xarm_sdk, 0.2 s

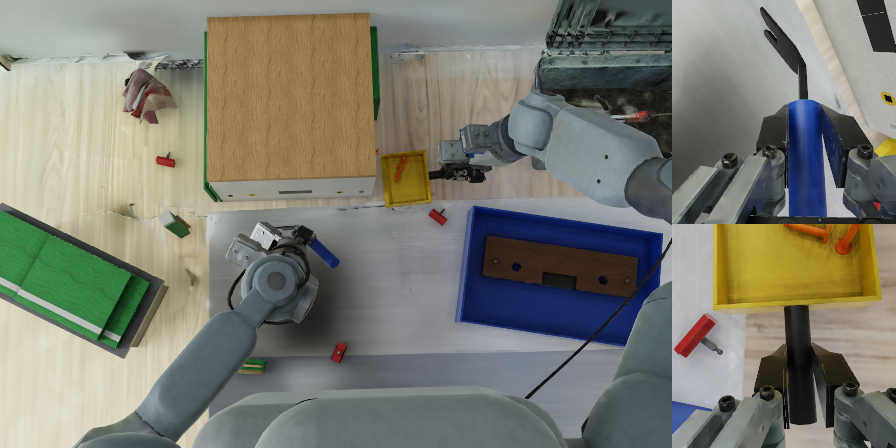R 462 -194 47, -1 36 -93, 100 6 1, 16. L 338 82 92, 40 -12 -91, 78 -48 41, 20. Camera 133 31 1330, 18 -1 -98, -3 -100 0
right.set_servo_cartesian([461.7, -194.3, 47.0, 179.5, -21.0, 93.6])
right.set_gripper_position(134)
left.set_servo_cartesian([338.4, 82.3, 91.5, 155.9, -5.4, 61.0])
left.set_gripper_position(167)

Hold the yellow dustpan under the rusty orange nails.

right.set_servo_cartesian([482.4, -193.5, 40.1, 179.5, -20.8, 93.0])
right.set_gripper_position(0)
left.set_servo_cartesian([335.6, 84.3, 89.2, 156.8, -8.2, 60.4])
left.set_gripper_position(0)
